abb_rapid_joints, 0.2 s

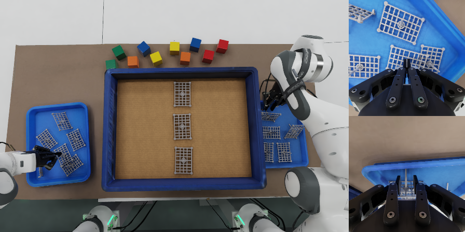R joints -5 47 -5 -65 2 74 -3, 575 -472 34, -60 6 -80, -10 -99 0, 29. L joints 2 -19 21 -153 -8 134 74, 364 548 58, 6 -21 -98, -69 -72 11, 4. Camera 442 4 868, 12 0 -99, -1 -100 0
T_ROB_R: MoveAbsJ [-5.0,47.5,-4.9,-64.6,1.8,74.0,-2.7], vmax, fine, tool0;
T_ROB_R: g_MoveTo 29.1;
T_ROB_L: MoveAbsJ [1.6,-18.8,21.4,-153.4,-8.4,133.7,74.5], vmax, fine, tool0;
T_ROB_L: g_MoveTo 3.7;

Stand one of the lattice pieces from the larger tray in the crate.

T_ROB_R: MoveAbsJ [-4.2,41.5,-5.0,-75.7,1.5,80.0,-2.6], vmax, fine, tool0;
T_ROB_R: g_MoveTo 29.8;
T_ROB_L: MoveAbsJ [2.2,-25.8,17.6,-148.2,-6.3,122.2,68.1], vmax, fine, tool0;
T_ROB_L: g_MoveTo 0.1;
